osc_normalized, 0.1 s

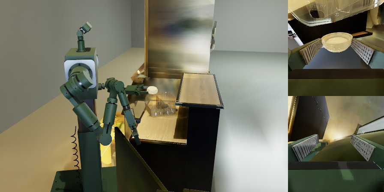R 316 -442 165, 28 -2 -96, 0 -100 2, 85. L 505 332 201, 90 -43 9, 40 88 24, 78. Camera 174 -1706 900, 13 93 -34, 99 -14 0

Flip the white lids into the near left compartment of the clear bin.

[0.000, 0.000, 0.000, 0.000, 0.000, 0.000, -1.00, 0.008, 0.064, -0.062, -0.060, 0.026, 0.028, -0.55]
